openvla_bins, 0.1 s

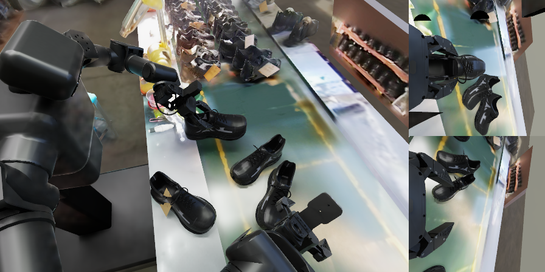R 296 248 597, 58 15 80, 51 71 -49, 107. L 29 -71 930, 69 35 64, 2 86 -50, 75. Camera 864, 0 -57 -82

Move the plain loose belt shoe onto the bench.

128 128 128 128 128 128 255 102 149 114 126 136 145 80
